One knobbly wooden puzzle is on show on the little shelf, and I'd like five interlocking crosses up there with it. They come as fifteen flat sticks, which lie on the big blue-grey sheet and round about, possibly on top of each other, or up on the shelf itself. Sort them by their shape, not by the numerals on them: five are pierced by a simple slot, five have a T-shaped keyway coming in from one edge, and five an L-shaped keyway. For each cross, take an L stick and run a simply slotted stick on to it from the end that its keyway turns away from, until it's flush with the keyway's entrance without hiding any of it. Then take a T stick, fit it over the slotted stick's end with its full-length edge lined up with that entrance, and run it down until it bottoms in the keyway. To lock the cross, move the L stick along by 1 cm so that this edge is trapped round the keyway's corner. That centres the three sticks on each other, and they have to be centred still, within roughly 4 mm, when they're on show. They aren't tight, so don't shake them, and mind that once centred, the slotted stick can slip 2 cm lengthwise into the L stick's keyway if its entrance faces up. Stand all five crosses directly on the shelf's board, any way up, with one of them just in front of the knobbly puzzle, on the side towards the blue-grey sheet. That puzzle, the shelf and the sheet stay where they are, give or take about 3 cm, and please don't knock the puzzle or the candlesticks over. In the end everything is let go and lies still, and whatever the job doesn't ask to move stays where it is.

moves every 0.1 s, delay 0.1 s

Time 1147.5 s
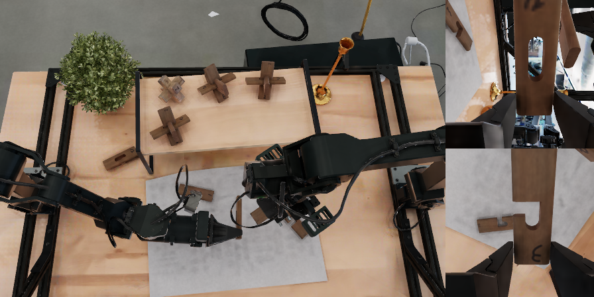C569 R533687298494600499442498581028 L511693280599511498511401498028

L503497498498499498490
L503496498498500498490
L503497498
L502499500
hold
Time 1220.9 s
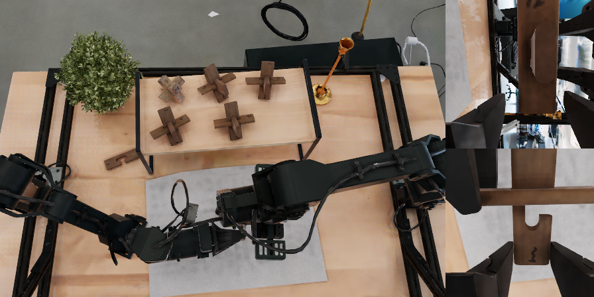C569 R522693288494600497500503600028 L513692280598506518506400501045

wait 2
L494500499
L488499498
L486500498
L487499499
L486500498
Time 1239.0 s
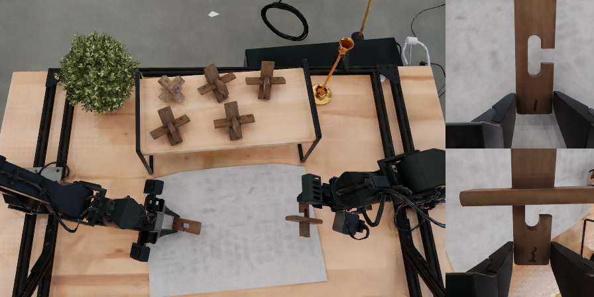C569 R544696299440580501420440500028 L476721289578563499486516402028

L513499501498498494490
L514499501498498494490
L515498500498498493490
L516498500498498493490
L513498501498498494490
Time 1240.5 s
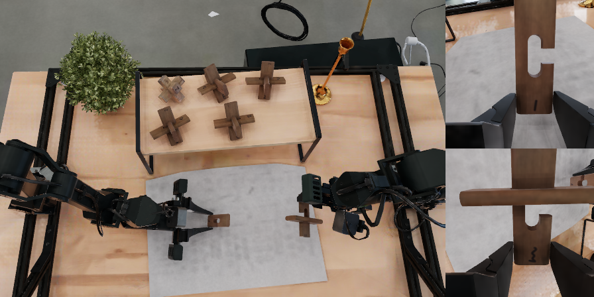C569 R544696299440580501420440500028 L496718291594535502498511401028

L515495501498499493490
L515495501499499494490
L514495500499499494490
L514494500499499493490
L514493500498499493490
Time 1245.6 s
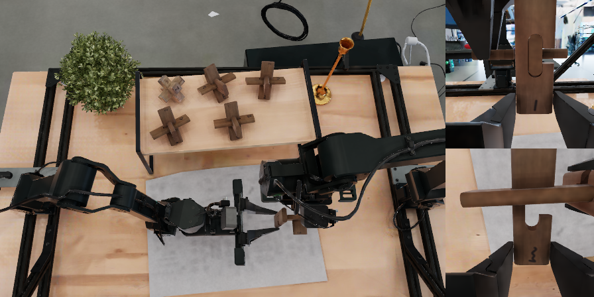C569 R540690299496600498400496495028 L531697288599489504504501400028

R496498500501500496490
R497499499
R496498498
R495498499
R494499500
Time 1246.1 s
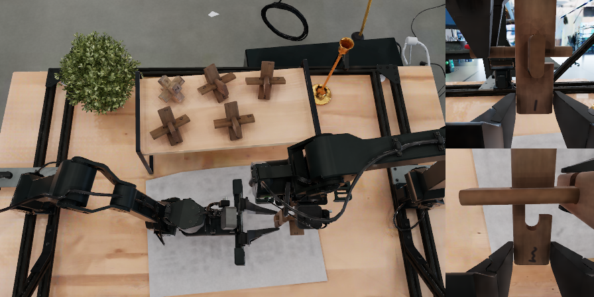C569 R538689299500600499400500494028 L531696288599489504504501400028

R494500500
R496499500
hold
hold
hold
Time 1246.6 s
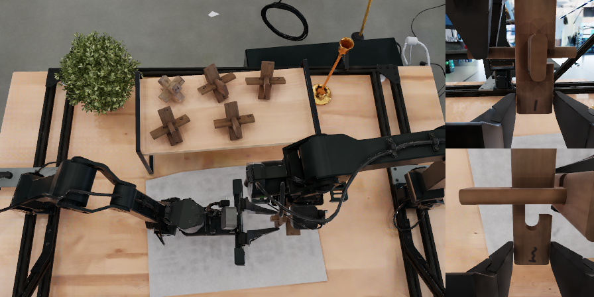C569 R536689299500600499400500494028 L531696288599489504504501400028

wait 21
R500501499500501501490
R500501500
hold
hold
L501500500
L503501500
L505499500
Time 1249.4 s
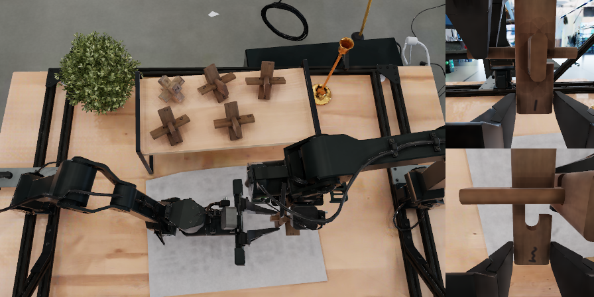C569 R536689299499600499400499495028 L532697288599489504504501400028

L505500500
L505500500
L504501500
L504500501
L505500500
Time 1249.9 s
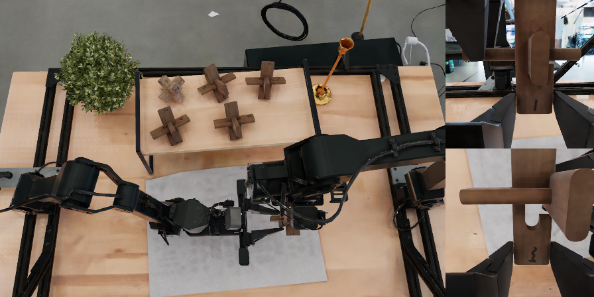C569 R536689299499600499400499495028 L534697288599489504504501400028

L505500500
L504501499
L504500500
L505500500
L504501500
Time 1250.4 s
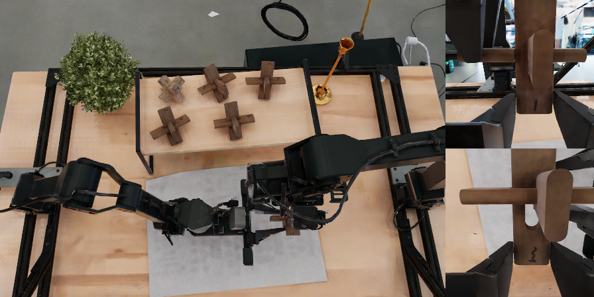C569 R536689299499600499400499495028 L536697288599489504504501400028

L503501500
L503501500
L503500500
L503500500
hold
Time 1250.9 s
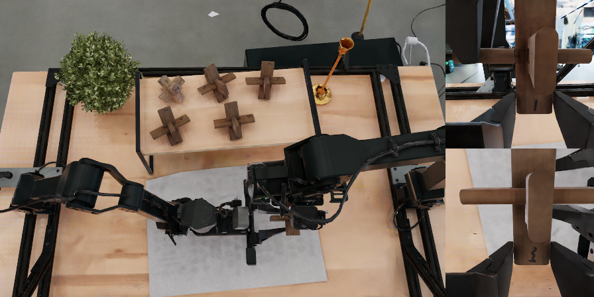C569 R536689299499600499400499495028 L538697289599489504504501400028

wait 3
R499500498
R499501496
R499500495
R499500494
R499500494
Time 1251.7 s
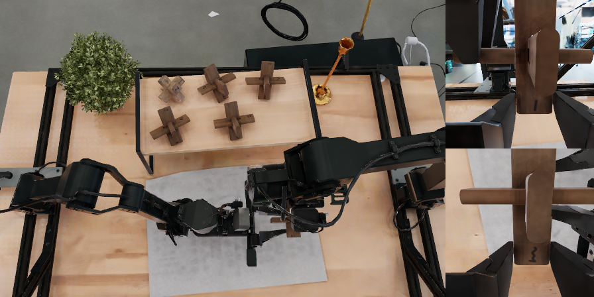C569 R536689298500600500400500495028 L538697288599489503503501400028

R499500495
R499500497
hold
L500501501500500500519
L500501501500500500519
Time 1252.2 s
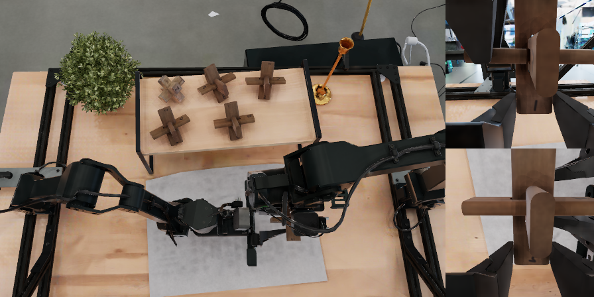C569 R536689296500600500400500495028 L538697288599489503503501400029

L500501501500500500516
hold
hold
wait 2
L494501499
L488501500
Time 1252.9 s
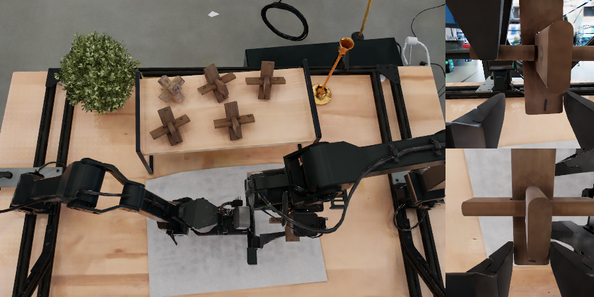C569 R536689296499600499400499495028 L538697289599489504504501400045

L485502500
L485501500
L485501500
L485501501
L485501500
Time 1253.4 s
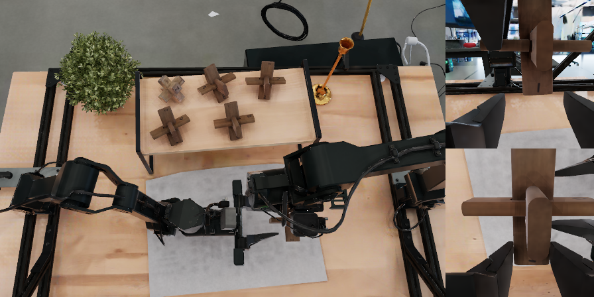C569 R536689296499600499400499495028 L530698288599489503504501400045

L485501500
L489501500
R500499503496507498490 L496500500
R500498508493514497490
R500498508492518497490
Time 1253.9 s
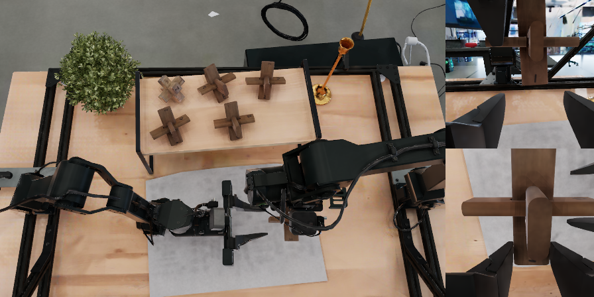C569 R536689297500600496400500501028 L525699288599489503504501400045

R500499506493519498490
R500499504493518499490 L494499500501500503500
R500499505493517500490 L488499501501500506500
R500499503495511500490 L489500502501500505500
R500499504495512500490 L491500502501500506500
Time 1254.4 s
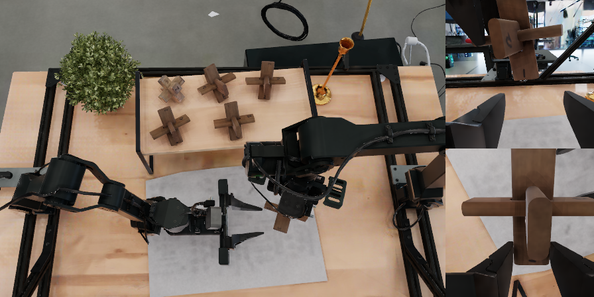C569 R536689300500599485405505531028 L523698288600493503504502400045

R500499505494516501490 L490500502501500509500
R500499507493519501490 L488500502501500511500
R500499507493519501490 L487501502501500512500
R499498507493519502490 L487501502501500511500
R499498507493519503490 L486501502501500511500
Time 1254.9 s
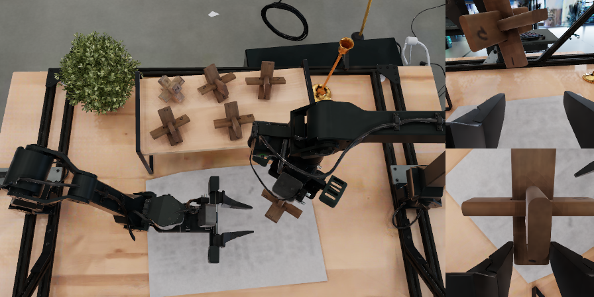C569 R536688303493597475418508556028 L517698289599510503503504400045

R500498507494518504490 L486501503501500511500
R500498507495518505490 L485501502501500511500
R500499508496519505490 L485501502501500511500
R499499508496519505490 L485500502501500511500
R500499505498511503490 L490501502500500507500
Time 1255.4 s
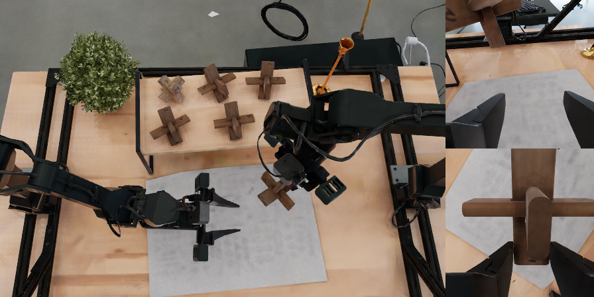C569 R535687307477593472440509579028 L510698289596529503502505400045

R500499505498511504490 L490501501500500507500
R500499507498514505490 L488500502501500508500
R500500506498511504490 L490499502501500506500
R499499506498511503490 L490501501501500507500
R500499507499514504490 L487500501501500508500
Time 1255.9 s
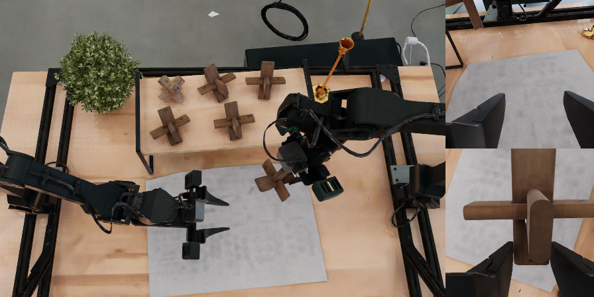C569 R535686310465590475457509590028 L504698290591540504502506400045

R500499506499512504490 L490499501500500507500
R500499506499512504490 L490499501500500507500
R499499507499513505490 L487499502501500508500
R499500507499512504490 L489499502501500506500
R500499507499512504490 L489499502500500506500
